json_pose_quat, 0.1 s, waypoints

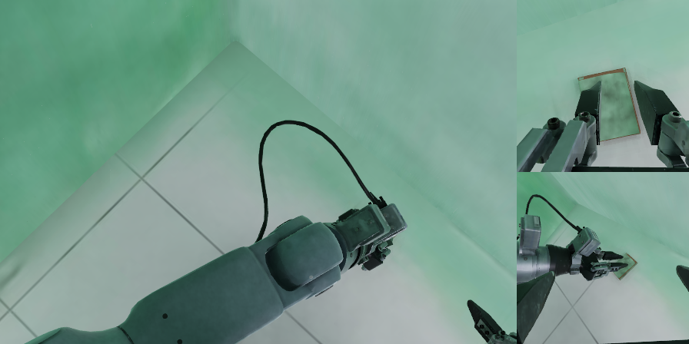R 210 -271 268, 73 38 -57, 11 -88 -46, 101. L 339 -169 38, 29 -49 -82, -87 -49 -1, 28. Camera 107 30 1192, 27 1 -96, 2 -100 0
{"right": {"position": [0.210, -0.271, 0.268], "rotation": [0.238, -0.884, 0.047, -0.399], "gripper": 0.101}, "left": {"position": [0.339, -0.169, 0.038], "rotation": [0.146, 0.824, -0.482, 0.259], "gripper": 0.028}}

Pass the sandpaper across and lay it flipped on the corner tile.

{"right": {"position": [0.209, -0.271, 0.268]}, "left": {"position": [0.311, -0.126, 0.060], "rotation": [0.129, 0.862, -0.405, 0.275], "gripper": 0.077}}
